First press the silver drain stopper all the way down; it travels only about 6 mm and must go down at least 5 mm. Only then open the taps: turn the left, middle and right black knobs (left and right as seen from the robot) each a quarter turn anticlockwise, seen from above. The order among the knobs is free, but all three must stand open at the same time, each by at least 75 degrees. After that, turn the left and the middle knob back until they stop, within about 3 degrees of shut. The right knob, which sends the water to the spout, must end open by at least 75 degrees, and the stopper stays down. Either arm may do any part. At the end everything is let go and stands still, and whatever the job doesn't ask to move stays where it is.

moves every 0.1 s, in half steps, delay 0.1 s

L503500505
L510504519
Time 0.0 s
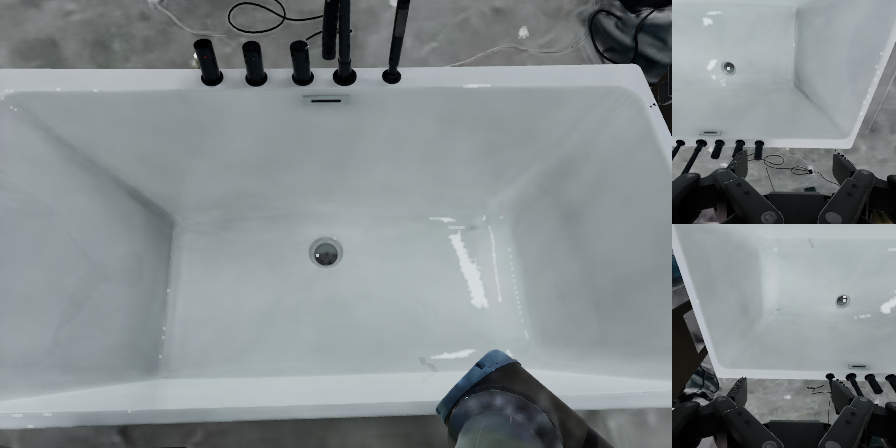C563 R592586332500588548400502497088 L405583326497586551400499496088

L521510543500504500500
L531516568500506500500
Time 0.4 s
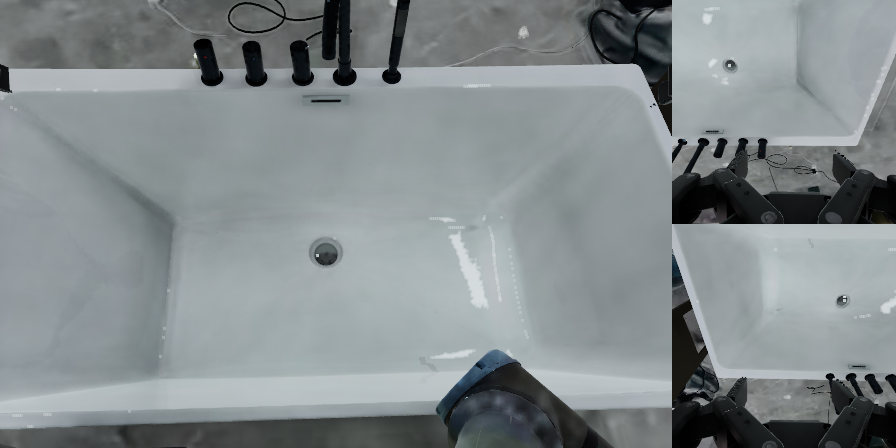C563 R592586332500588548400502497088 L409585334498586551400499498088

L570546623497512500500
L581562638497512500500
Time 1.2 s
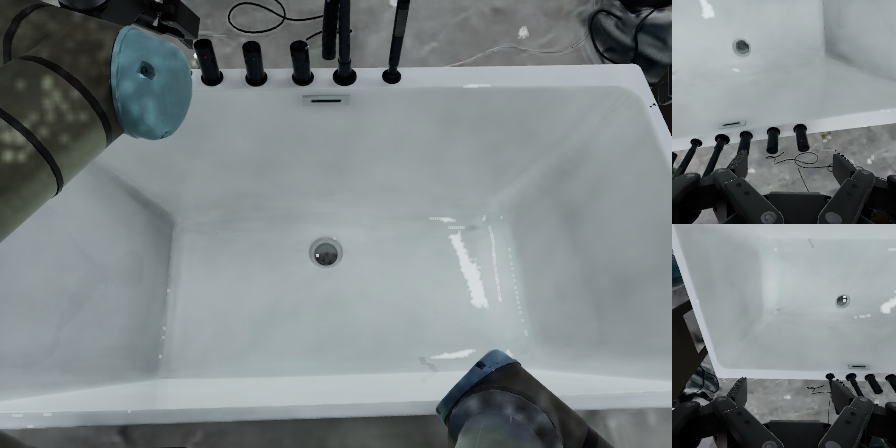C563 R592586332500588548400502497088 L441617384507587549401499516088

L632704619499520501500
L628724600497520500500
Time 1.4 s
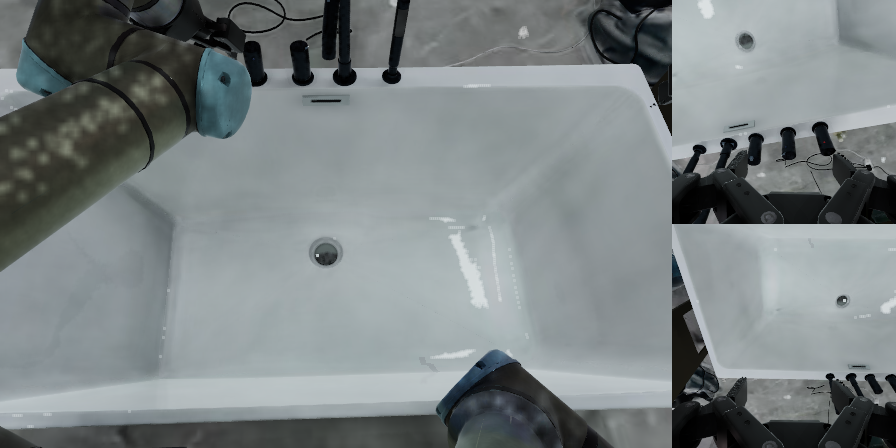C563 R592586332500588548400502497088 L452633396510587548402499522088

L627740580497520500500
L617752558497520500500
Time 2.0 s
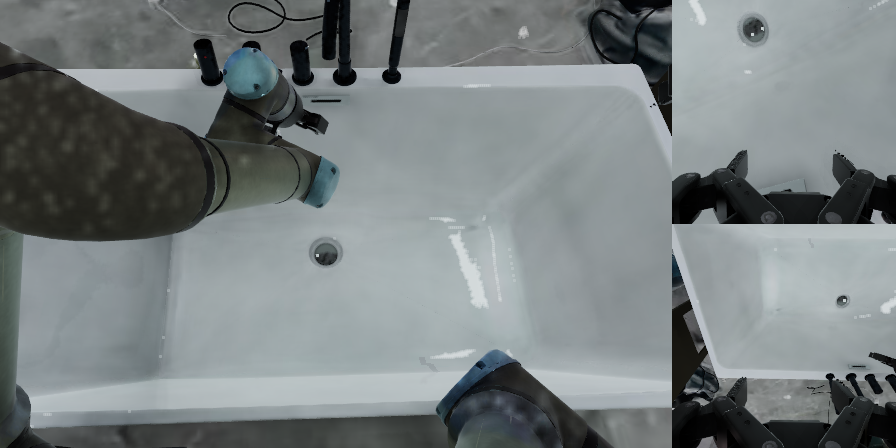C563 R592586332500588548400502497088 L483700410518588544408499539088

L558750450499520499500
L543738434500518500500
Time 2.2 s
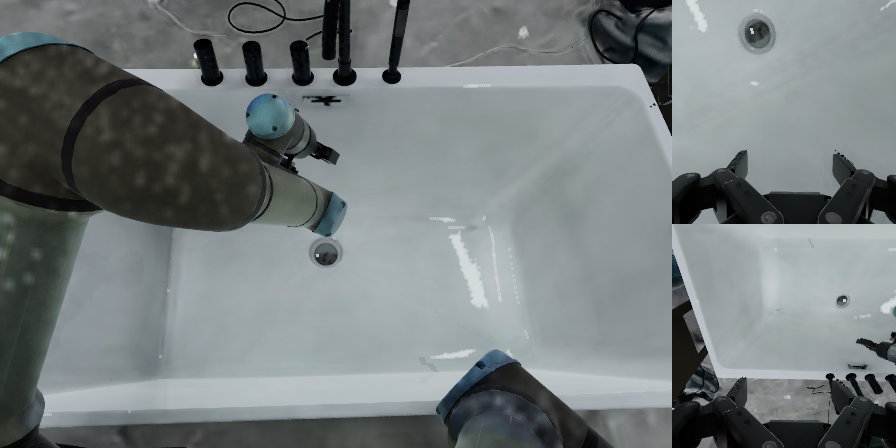C563 R592586332500588548400502497088 L489723407520589542411500545088

L531722423500516500500
L517704414499516501500
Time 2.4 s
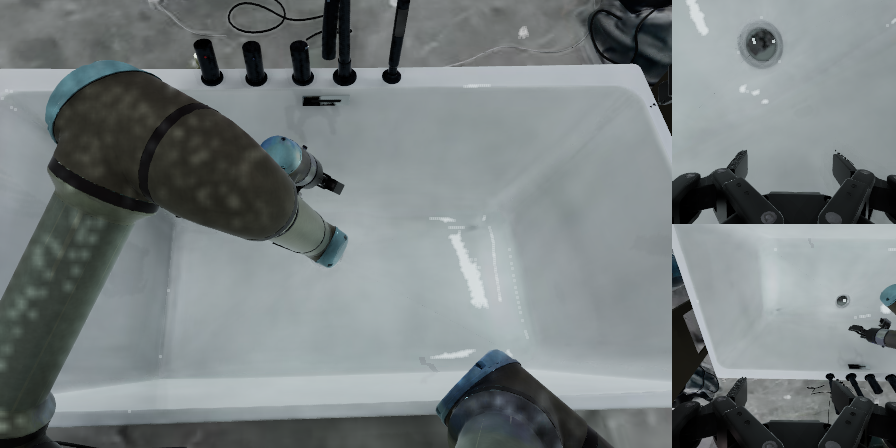C563 R592586332500588548400502497088 L493744401523588541413500550088

L507684410497514500500
L499660411497514500500
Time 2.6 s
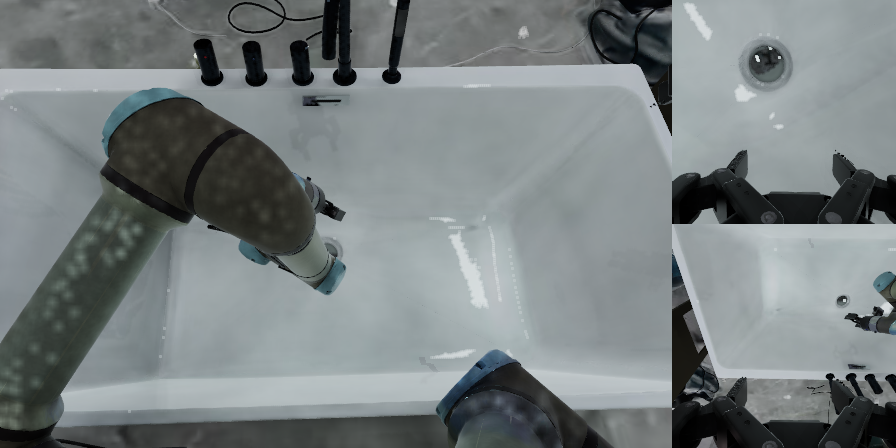C563 R592586332500588548400502497088 L494762393525589539416500554088

L495636418500512500500
L491612425500510500500
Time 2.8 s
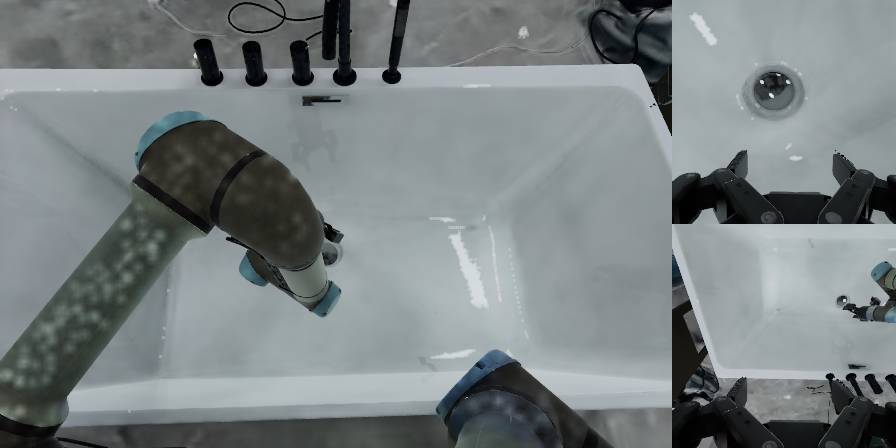C563 R592586332500588548400502497088 L494776385526589537418500557088

L491590438500508500500
L491564452
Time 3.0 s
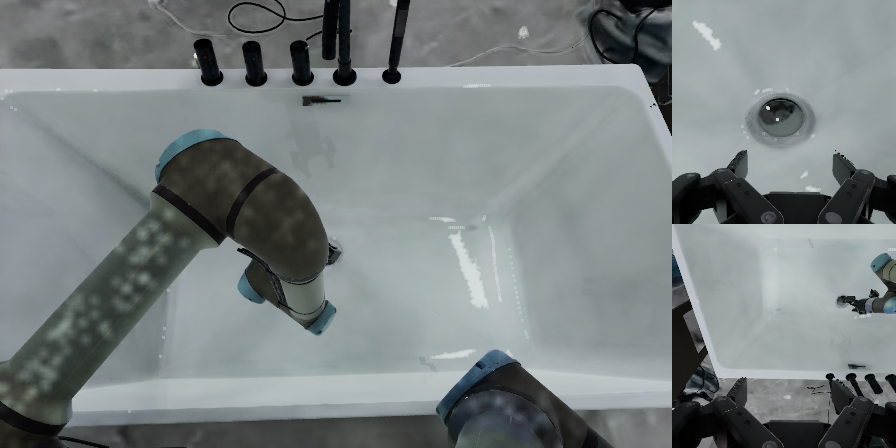C563 R592586332500588548400502497088 L493786379527589537420500559088

L495538472
L498516487
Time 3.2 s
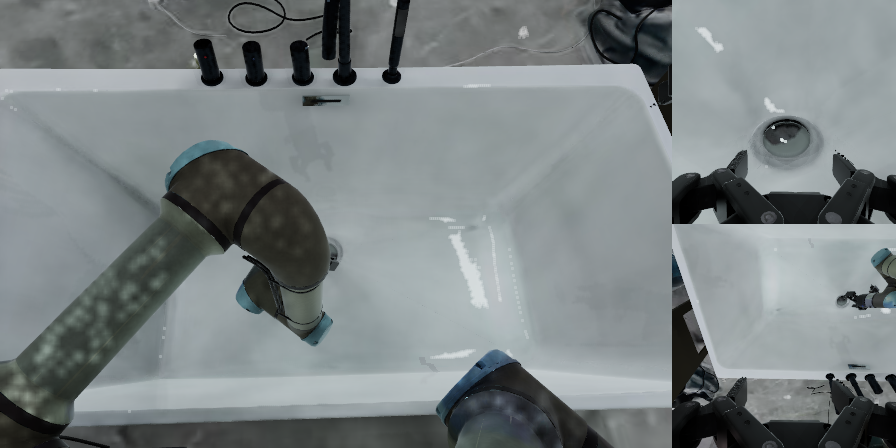C563 R592586332500588548400502497088 L492791375528589536421500561088

L500506497
hold
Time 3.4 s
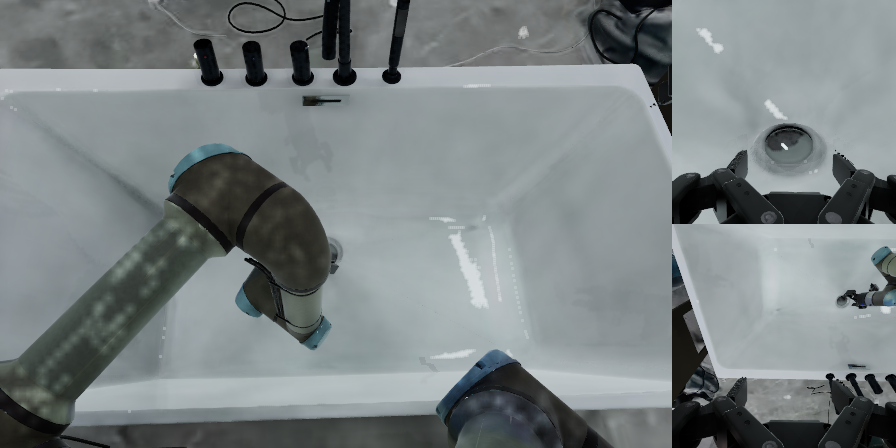C563 R592586332500588548400502497088 L492792374528589536421500561088

hold
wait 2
L503504505500500500460
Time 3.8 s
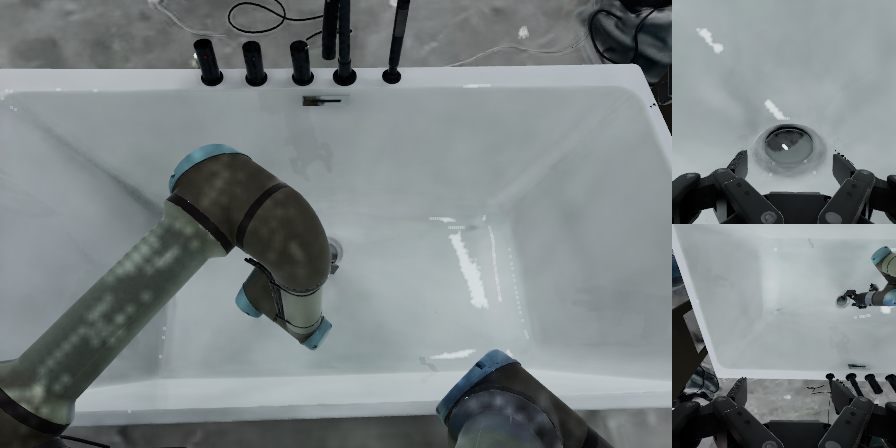C563 R592586332500588548400502497088 L492792374528589536421500561088

L508508509500500500460
L509512514500500500460
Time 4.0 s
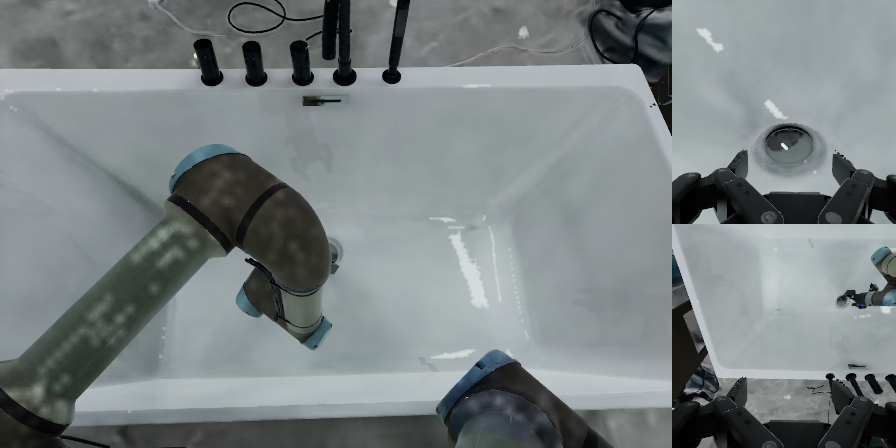C563 R592586332500588548400502497088 L493793374528589536421500561079

L509514511500500500460
L509514511499500501460
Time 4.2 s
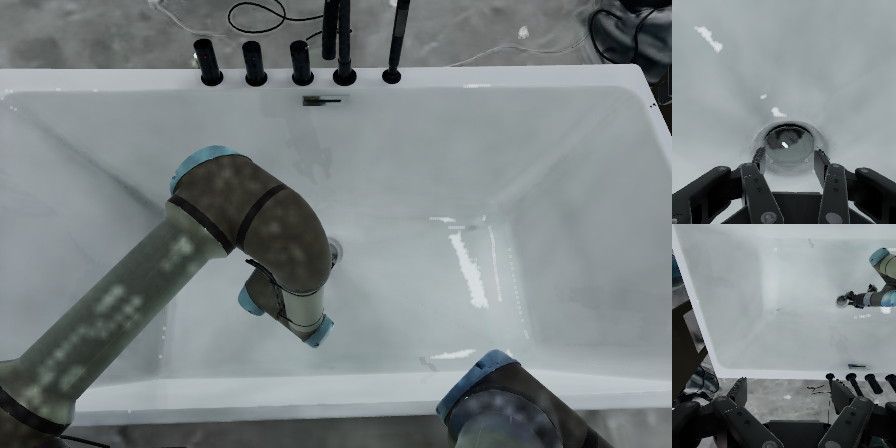C563 R592586332500588548400502497088 L494794376528589536421500561051

L509514511499500501460
L508514512500500500466
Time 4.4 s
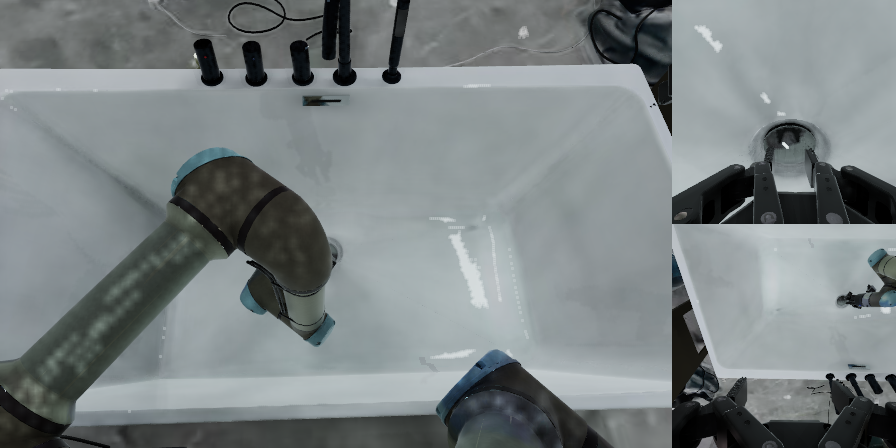C563 R592586332500588548400502497088 L494795377528589536421500561026

L506514511500500500482
L508516509500500500493
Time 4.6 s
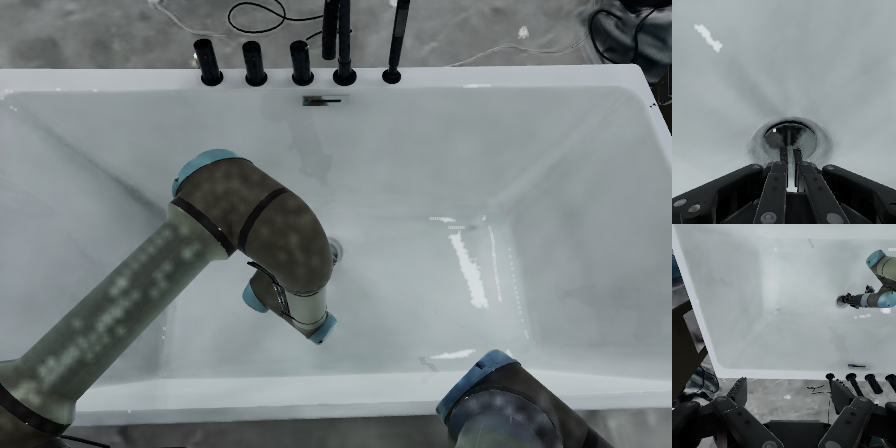C563 R592586332500588548400502497088 L495796378528589536421500561004

L508516509
L503516505
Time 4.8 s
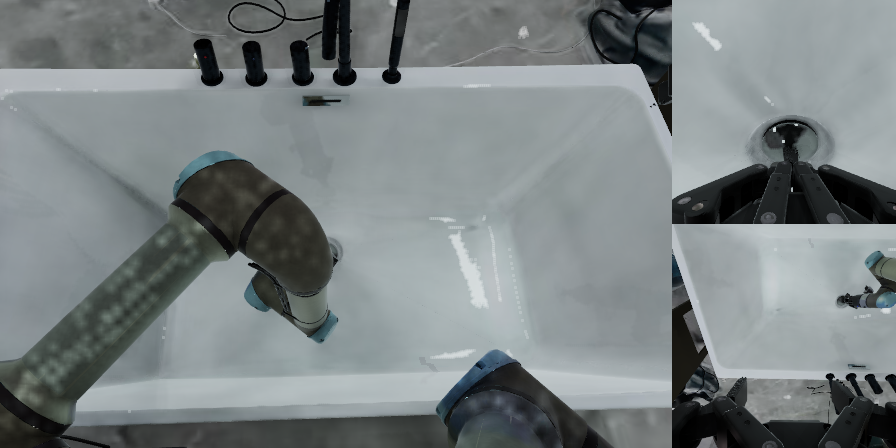C563 R592586332500588548400502497088 L496797379528589536421500561000

L500514503
L499512499
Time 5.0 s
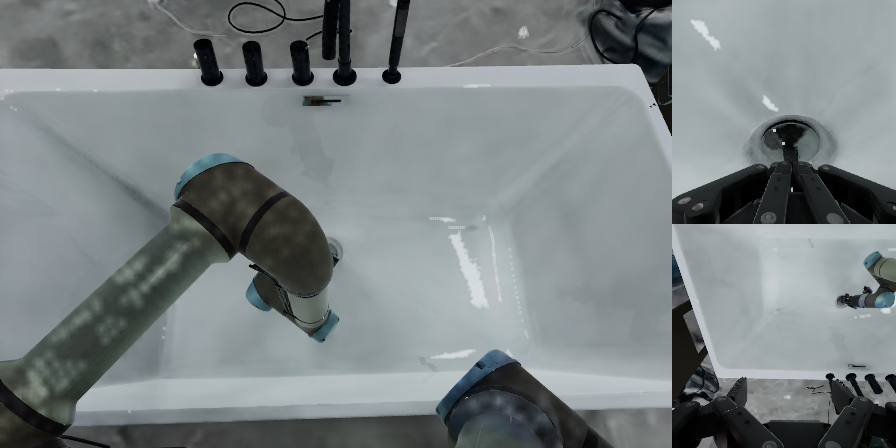C563 R592586332500588548400502497088 L496799379528589536421500561000

L500510500
L499508499
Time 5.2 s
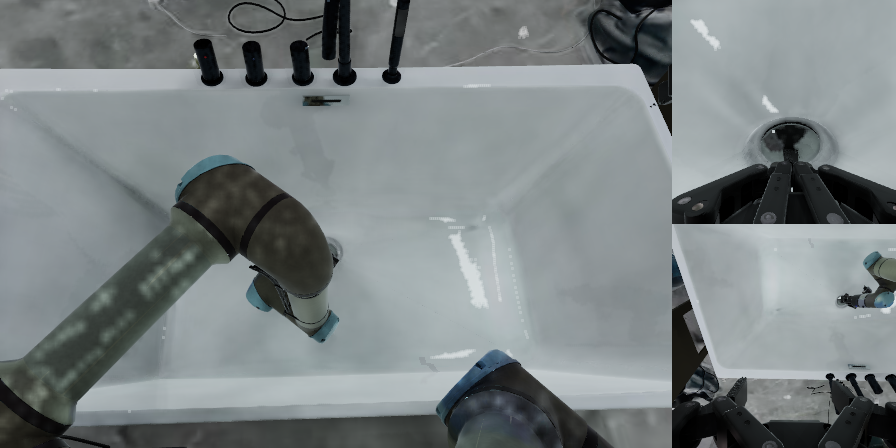C563 R592586332500588548400502497088 L496800379528589536421500561000

L499508499
L499506499
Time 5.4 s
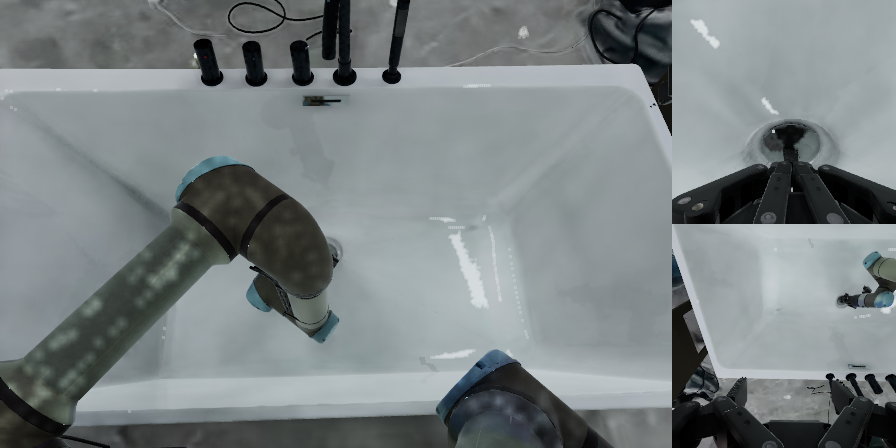C563 R592586332500588548400502497088 L496800379528589536421500561000

L499506499
L499504499
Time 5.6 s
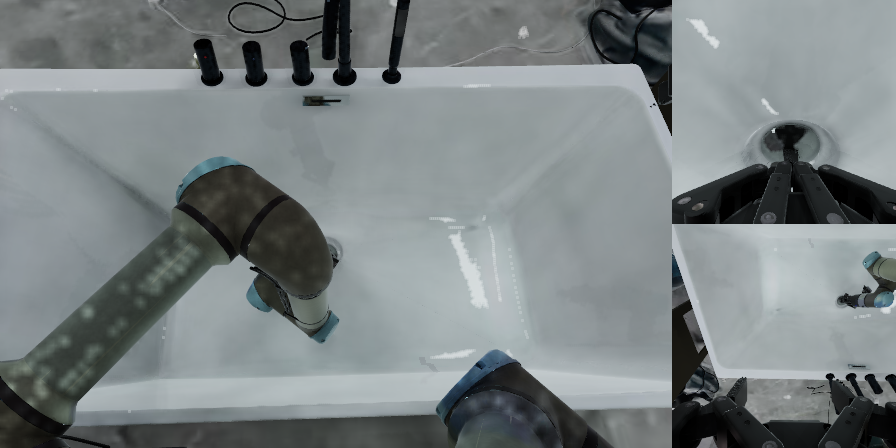C563 R592586332500588548400502497088 L497800379528589536421500561000

L497504497
L497504497
L497504497
L497496497
L497488497
L494478495499500501540
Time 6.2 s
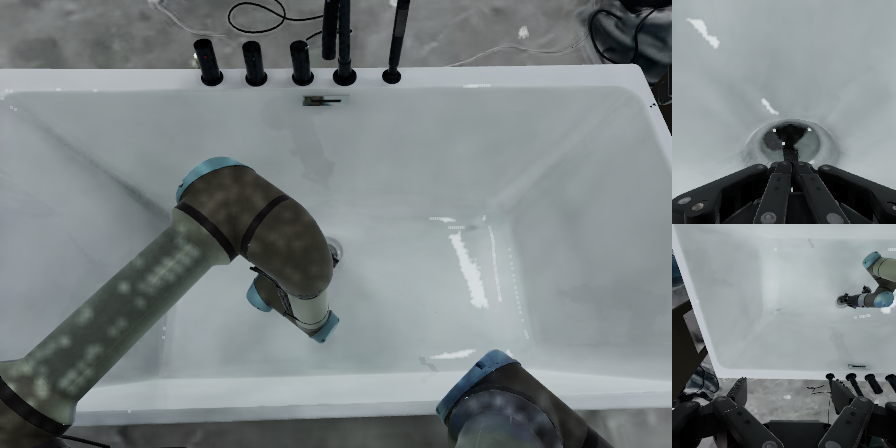C563 R592586332500588548400502497088 L496800379528589536421500561000

L494470495500500500540
L492466491500500500540
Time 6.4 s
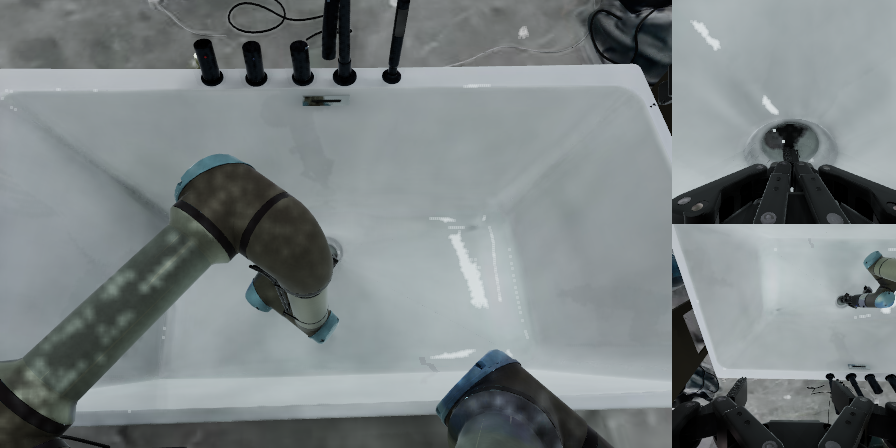C563 R592586332500588548400502497088 L496799379527589536421500561008

L495474493501502499540
L499484499500502500538
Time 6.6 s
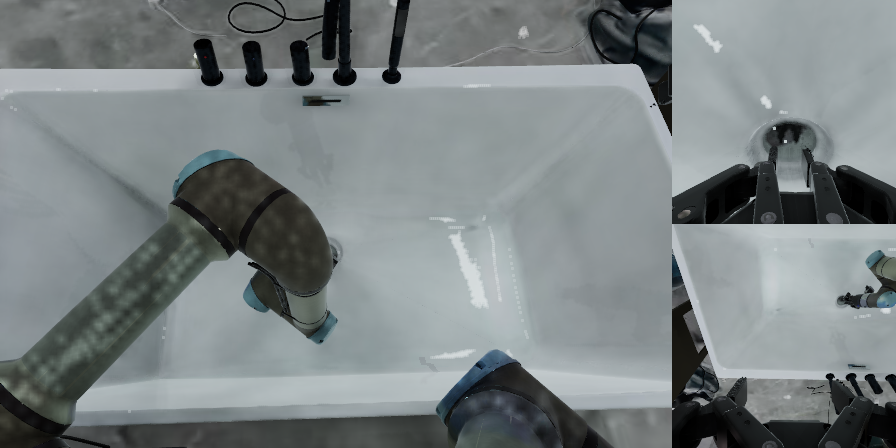C563 R592586332500588548400502497088 L495796377527589536421500561034

L500494503500500500525
L499498501500500500512
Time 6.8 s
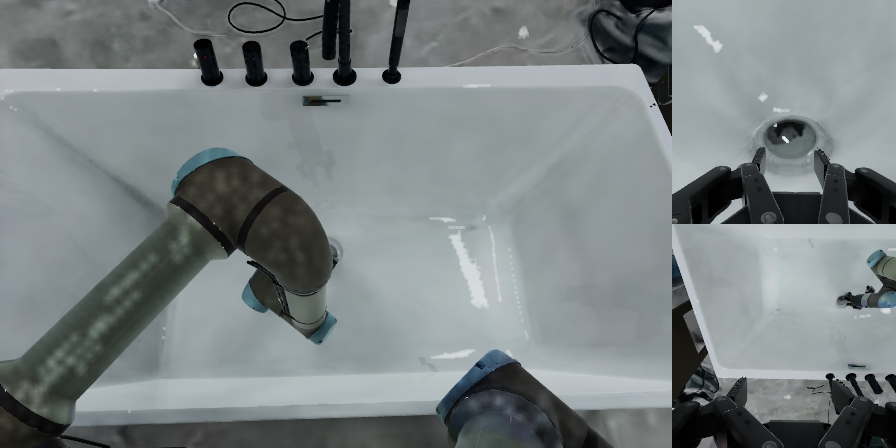C563 R592586332500588548400502497088 L495795377528589536421500562060

hold
hold
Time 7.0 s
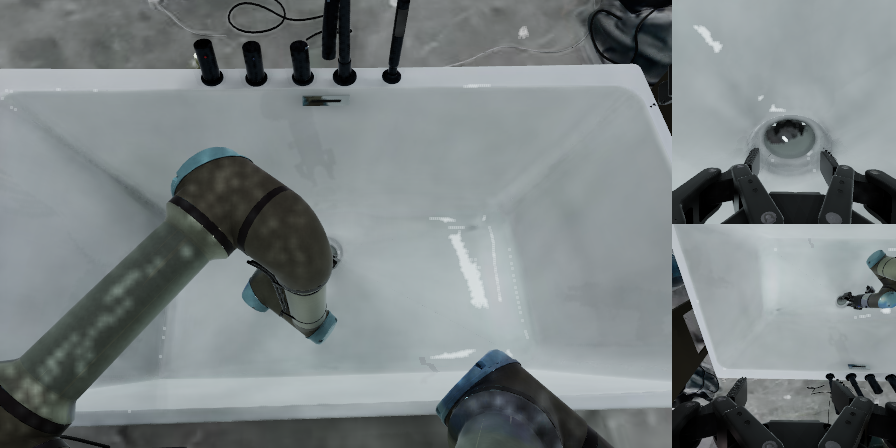C563 R592586332500588548400502497088 L495795377528589536421500561066

hold
hold
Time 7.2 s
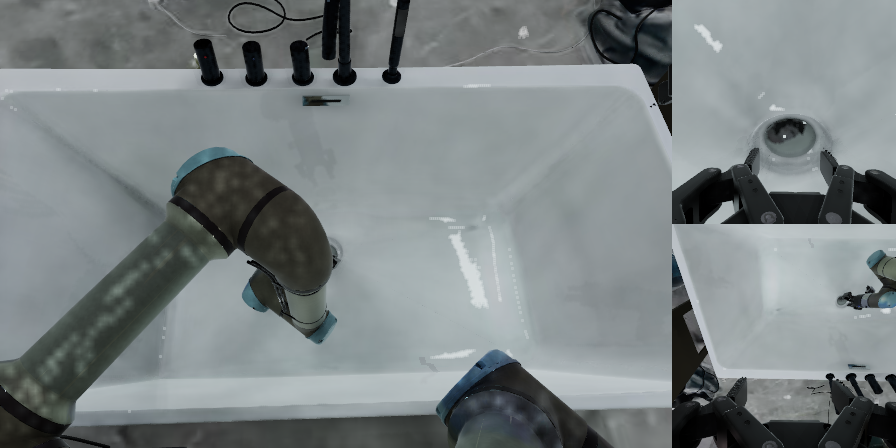C563 R592586332500588548400502497088 L495795377528589536421500562066

L499492504
L504472517500504503500
L506440535502508504500
L510402555502514507500
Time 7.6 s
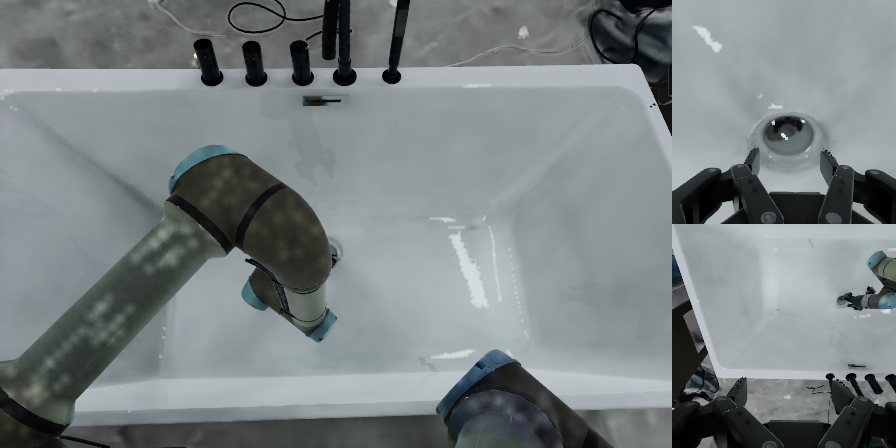C563 R592586332500588548400502497088 L495792379528589536422499562066

L507372565503518508500
L502342571505522510500
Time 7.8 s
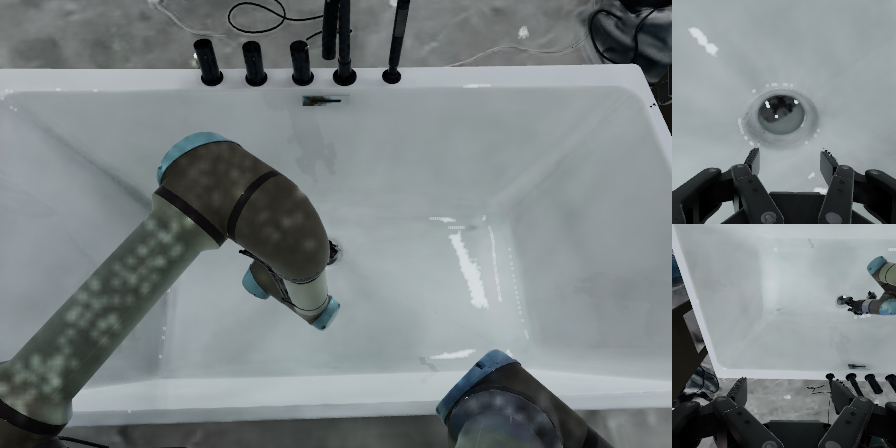C563 R592586332500588548400502497088 L496783384527590535425497566066

L493318571506524511500
L481294566507526514500
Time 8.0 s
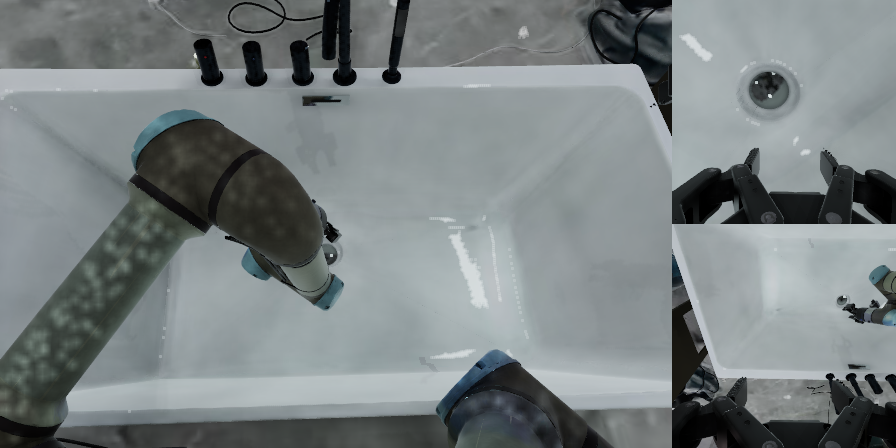C563 R592586332500588548400502497088 L496769390527590534430494571066

L469278556507530514500
L456268541507532514500
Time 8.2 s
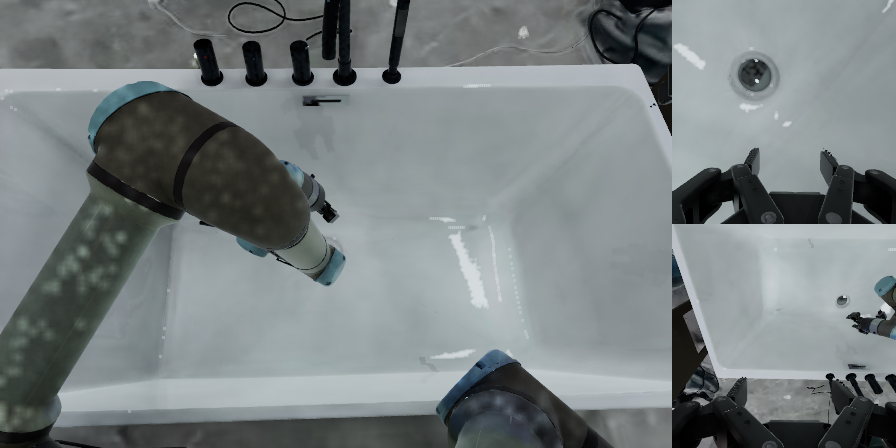C563 R592586332500588548400502497088 L494751395526591534436490576066

L443266525507532514500
L434266505507532514500
